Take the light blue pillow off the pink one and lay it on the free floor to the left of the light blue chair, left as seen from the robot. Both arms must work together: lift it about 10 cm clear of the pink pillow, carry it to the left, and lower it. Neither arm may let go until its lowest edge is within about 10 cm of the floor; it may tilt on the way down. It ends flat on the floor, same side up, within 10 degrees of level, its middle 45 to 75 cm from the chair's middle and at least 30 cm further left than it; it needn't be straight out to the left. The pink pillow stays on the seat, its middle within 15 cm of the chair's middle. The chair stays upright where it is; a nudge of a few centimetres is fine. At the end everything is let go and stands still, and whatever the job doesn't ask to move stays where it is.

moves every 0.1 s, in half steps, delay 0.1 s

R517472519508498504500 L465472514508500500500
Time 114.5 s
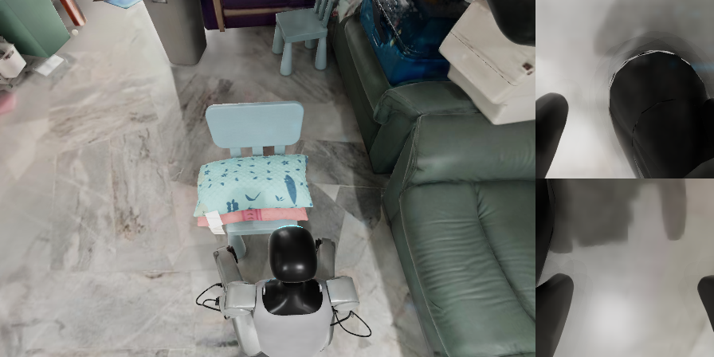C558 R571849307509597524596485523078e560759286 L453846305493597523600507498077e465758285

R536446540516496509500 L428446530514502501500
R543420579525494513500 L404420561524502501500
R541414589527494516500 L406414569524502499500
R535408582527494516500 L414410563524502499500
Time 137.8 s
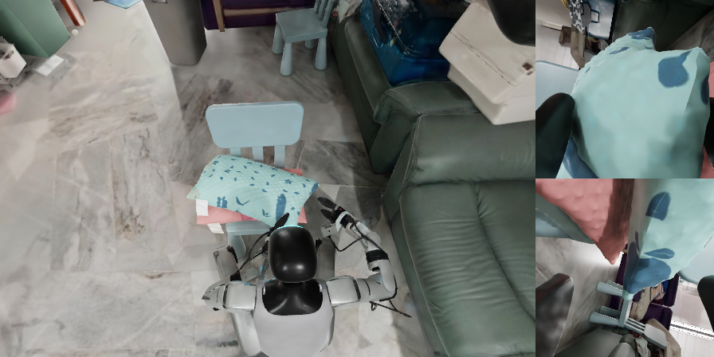C558 R545752375436524573476403511078e585740299 L515746354555502584517598487068e455752293

R506470508508500502500 L500504500
R506470508508502502500 L500504500
R504470508508502502500 L500504500
R504470508508502504500 L500504500
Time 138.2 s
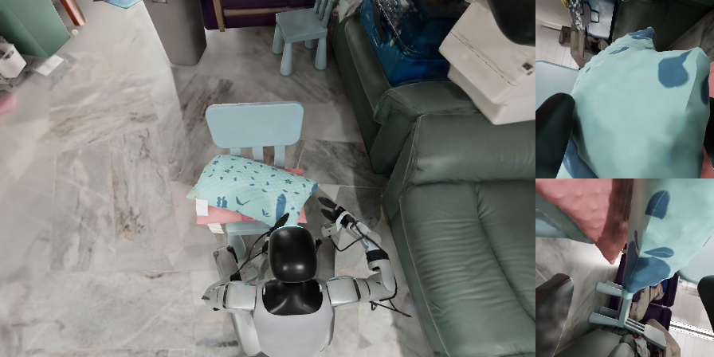C558 R545752375436524573476404511078e585740299 L515746354555502584517598487068e455752293

R504470508508502504500 L500504500
R504470508508502504500 L500504500
R497464516510502505500 L500506500
R492458526510502505500 L500504500
R488454531510502505500 L500504500
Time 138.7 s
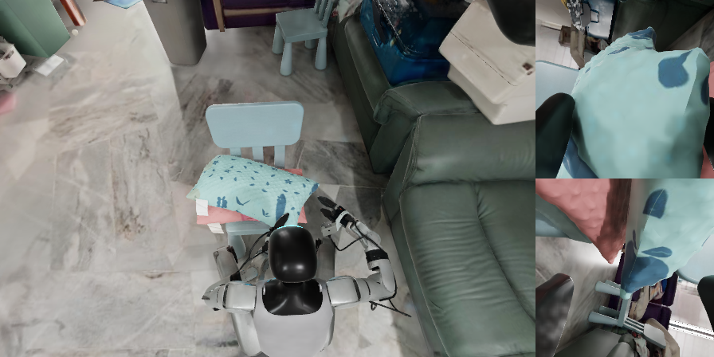C558 R544751377436523573476403510078e585740300 L515746354554502584517598487068e455752293

R490458531506502504500 L500504500
R495464522506502504500 L500504500
R495466524506502506500 L500504500
R490464527508502506500 L500504500
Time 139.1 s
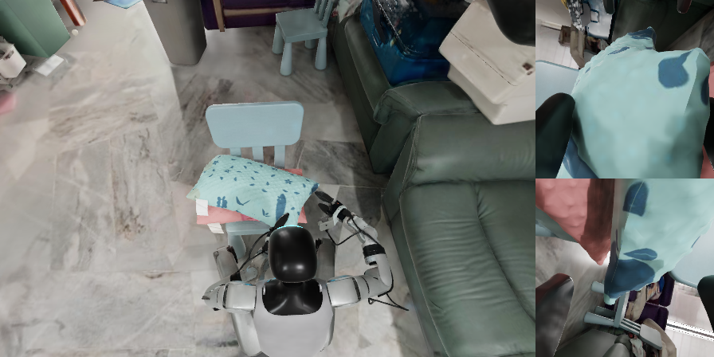C558 R543749380436524573476403510078e583740304 L515746354554502584517598487068e455752293

R488460535508504506500 L500504500
R492466530508504504500
R492470530508504502500
R492470530508502502500
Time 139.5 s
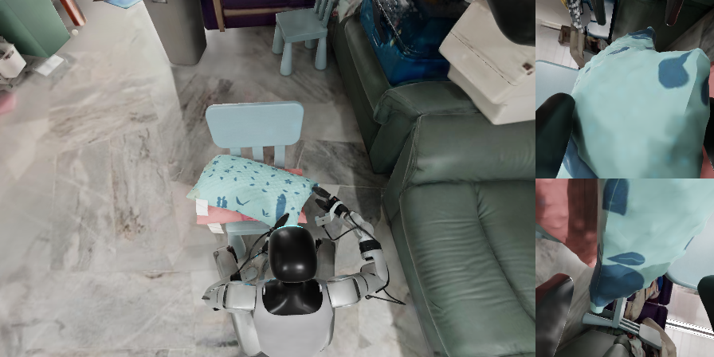C558 R540747384436522574477403510078e581740308 L515746354554502584517598487068e455752293

R492470530508502502500
R494472528508502502500
R495472520508502502500
R495472520508502504500
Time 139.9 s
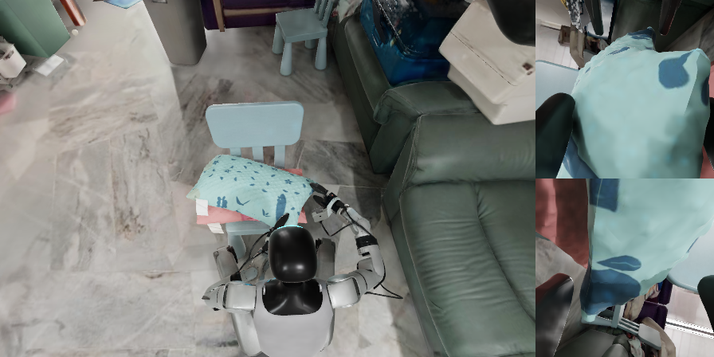C558 R538747388437522574477403510078e579740311 L516746354554502584517598487068e455752293

R495470520508502504500
R495470522510502505500
R495470522510502505500
R495468520510502505500
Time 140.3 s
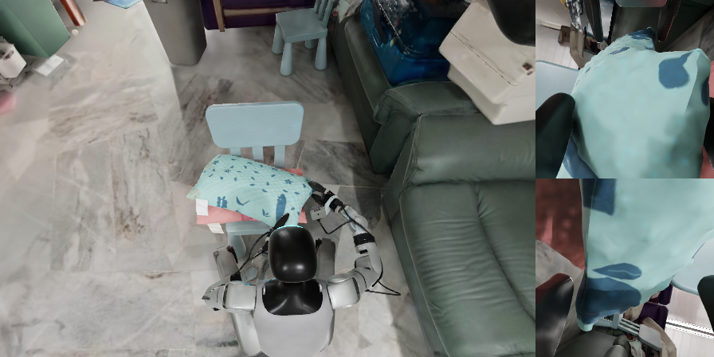C558 R536748390437522574477403510078e578740313 L516746354554502584516598487068e455752293

R497468518508502504500
R497468518508502504500
R497468516510502505500
R497468516510502505500
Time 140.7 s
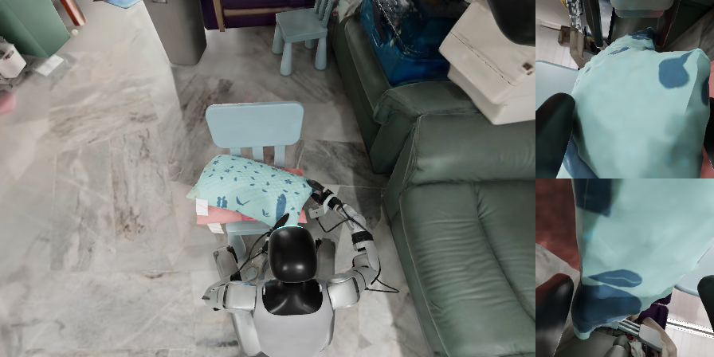C558 R535748392437522574477403510078e576740315 L516746354554502584516598487068e455752293

R497466516510502505500
R497466516510502505500
R499466514510502505500
R499464514510502505500
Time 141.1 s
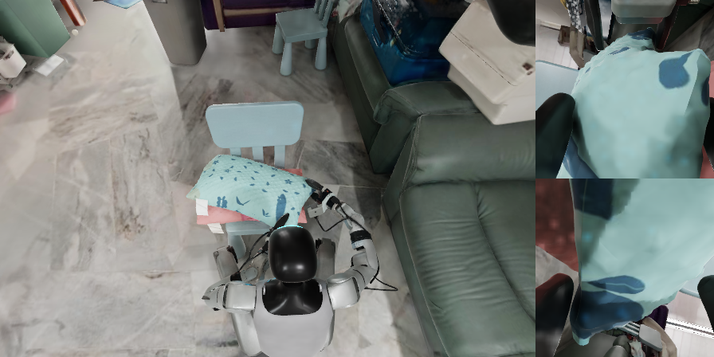C558 R535749393437522575477403510078e576740316 L515746354554502584516598487068e455752293

R499464514510502505500
R499464516510502505500
R499464516510502507500
R499464514510502507500
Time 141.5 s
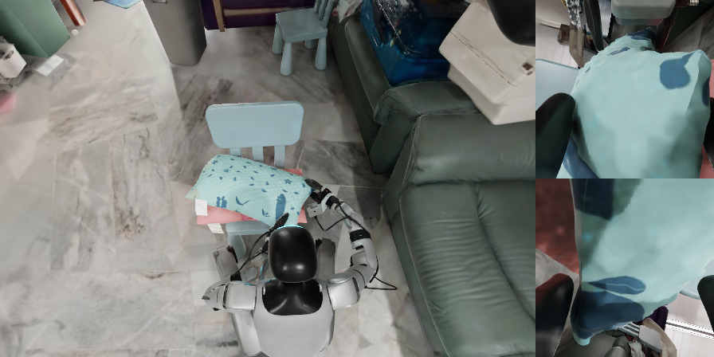C558 R534749393437522574477403510078e575739316 L515747355554502584516598487068e455752293

R499464514510502507500
R499462516510504505500
R499464516510504505500
R499462516510504505500
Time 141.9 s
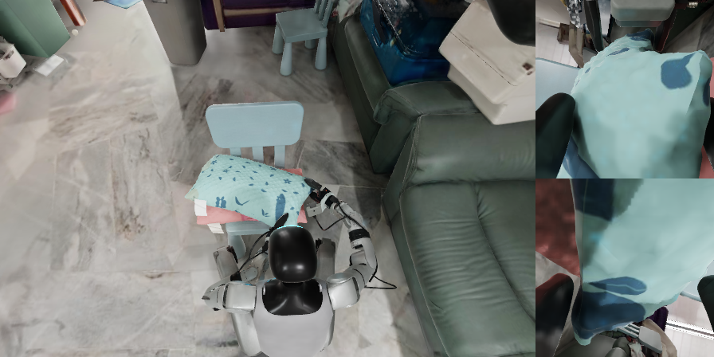C558 R534749394438522575477403510078e574739317 L515747355554503584516598486067e455752293

R497460514510502505500
R497460514510500507500
R499460514510500507460
R499460510512500507460
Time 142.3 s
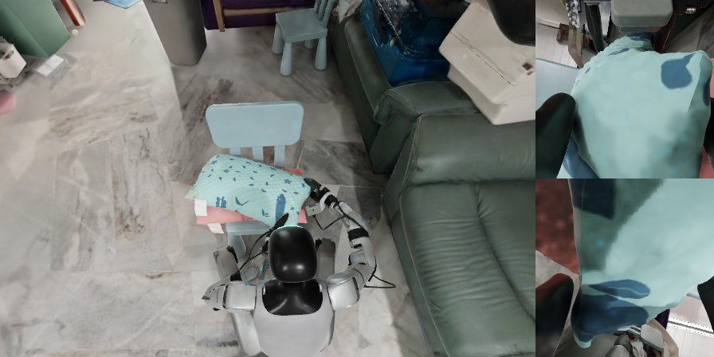C558 R534751395438524575477403512068e574739317 L515747355554503584516598486067e455752293

R497452510514500507460
R497450510514500507460
R497450510514500507460
R497450510514500507460
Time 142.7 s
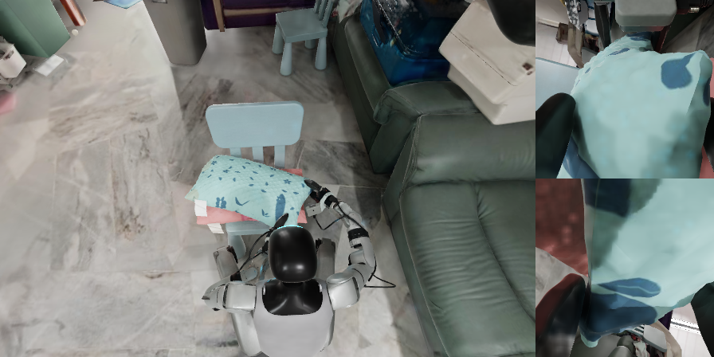C558 R534751395438524575477403512064e574739318 L515747355554503584516598486067e455752293

R497450510514500507490
R497450510514500507490
R497452510514500507490
R500458508512500507490
R500468508510500507490 L502504500
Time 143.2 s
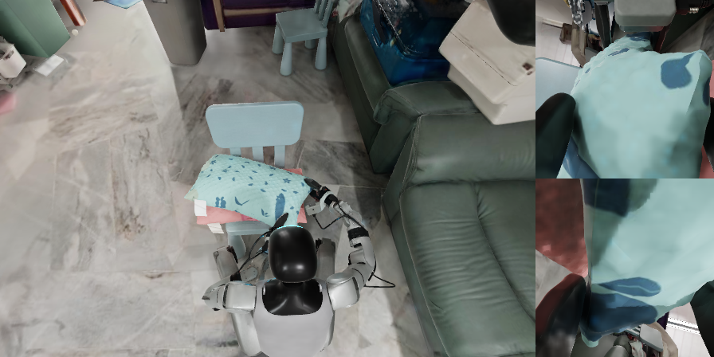C558 R533749395438523575477403510063e574739318 L515746355553501585517598488067e455752293

R500472506508500506490 L500506500
R500472506508500504490 L500506500
R500474506508502504490 L500506500
R500474506508500504490 L500506500
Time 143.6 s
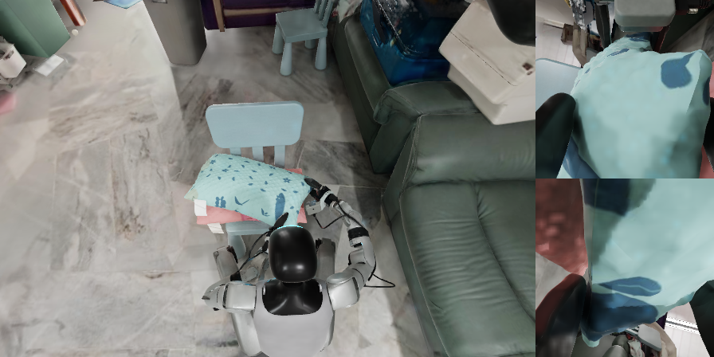C558 R533748395438522575477403509063e574739318 L515745355554501584517598488067e455752293

R500474506508500504490 L500508500
R500476504506500504490 L500508498
R500476504508500504490 L500508498
R500476504508500504490 L500508498
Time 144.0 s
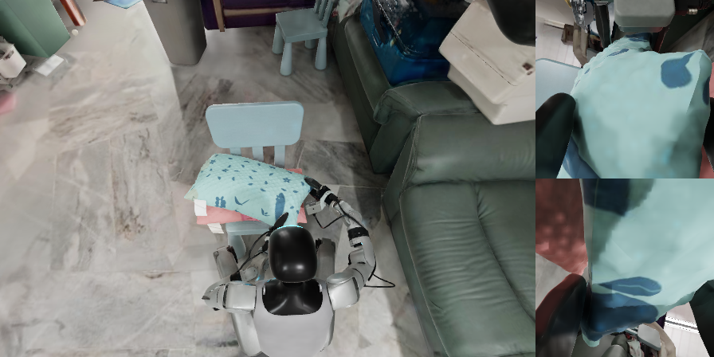C558 R534748396438522575477403509062e574739318 L515745355554501584517598488067e455752293

R500476504508500504490 L500508500
R500476504506500504490 L500508500
R500476504506500504490 L500508498
R498478504506500504490 L498508500
R498480504506500504490 L498508500
R498480504506500504490 L498508500
R498482504506500504490 L498506502
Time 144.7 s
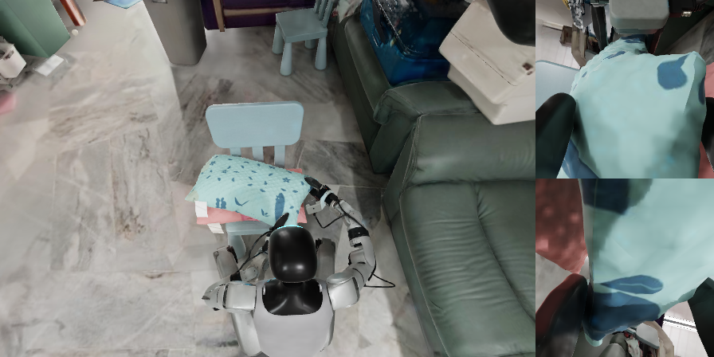C558 R534747396438521576478403508060e574739318 L515746354555502584517598487067e455752293

R498484502504500504490 L496504502
R496484502 L496502502
R496486502 L496502504
R496488500 L496502504
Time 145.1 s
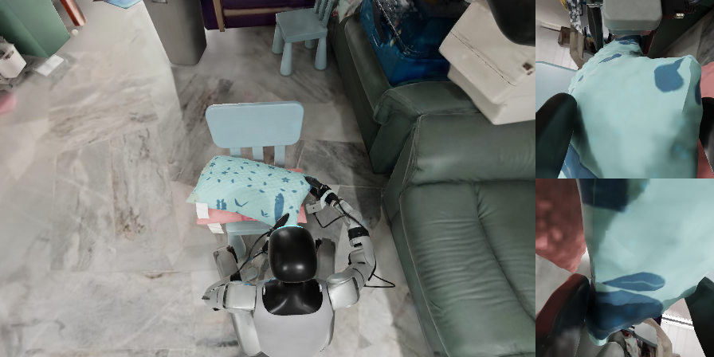C558 R534746396438520576478403508058e574739318 L516746354555502584516598487066e455752293

R496490500 L496502504
R496490500 L494502504
R496490500 L494502504
R496490500 L494502504
R496494500502498502521 L494502504
R494498500500496502521 L496502504
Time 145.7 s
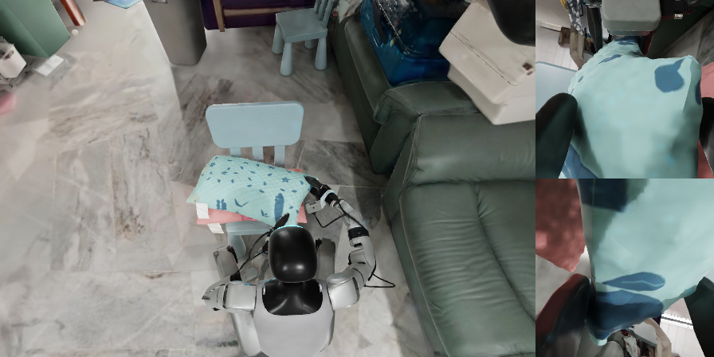C558 R534746396438519576478403507061e574739318 L516746354555502583516598487066e455752293

R494502500500496502517 L496502504
R498508500 L496500504
R498510500 L496498504
R498510500 L496498504
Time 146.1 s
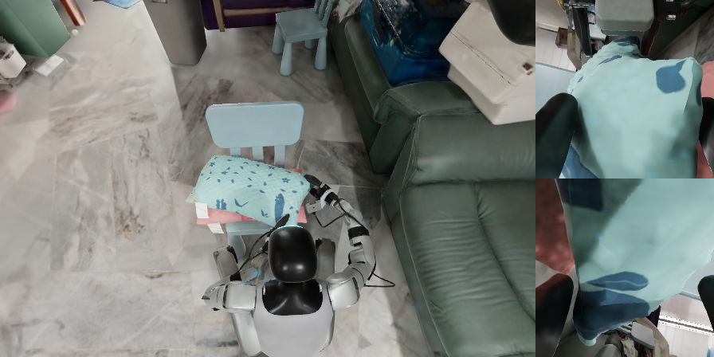C558 R533746396437518576479402506078e574739318 L516747354555503583515598486065e455752293

R498510500496498498500 L496496504
R498512500 L496496504
R498512500 L496496504
R498514498 L496496502
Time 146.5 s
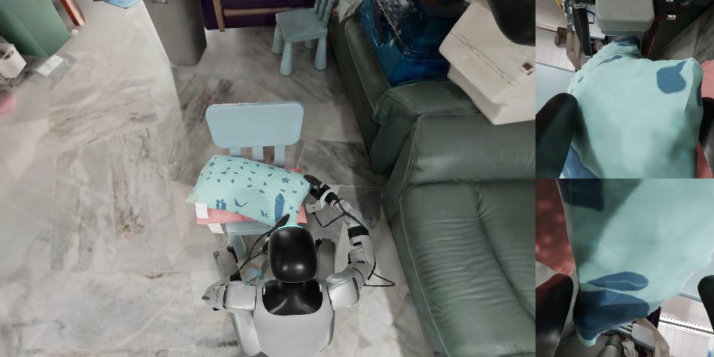C558 R533746396437518575479402506078e573738319 L516747354555504583515598485065e455752293

R498514498 L496494504
R498514500496498498500 L496494504
R498516500494498498500 L496494504
R498518498494498498500 L496494504
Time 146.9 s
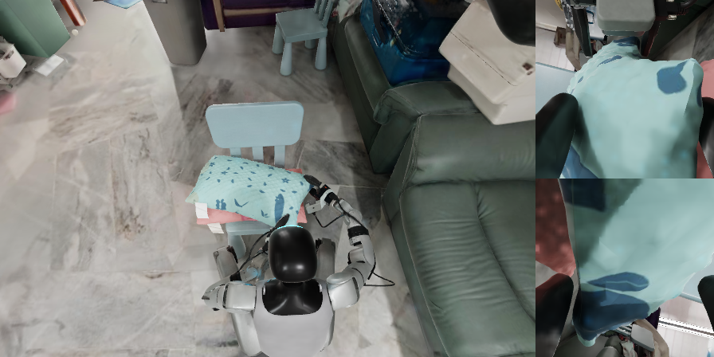C558 R533747396436519575478403506078e573738319 L516747354555504583515598485065e455752293

R498516498 L496492504
R498518498 L496492504
R498518498494498498500 L496492504
R498516498494500498500 L498490504
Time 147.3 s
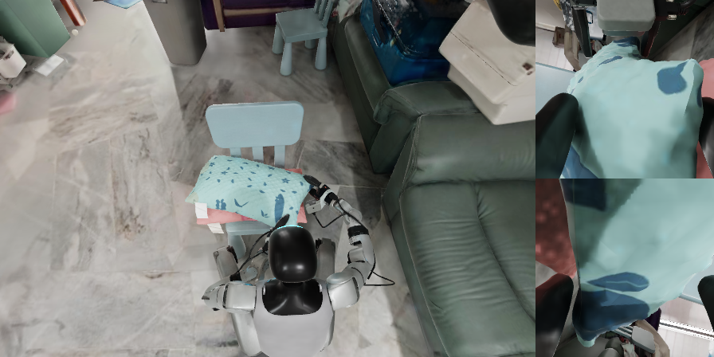C558 R533747396436519574478403506078e573738319 L516748354555505583515598485064e454752293

R498514498494500498500 L498490504
R500514498 L496490504
R500514498 L496490504
R500514498 L498490504
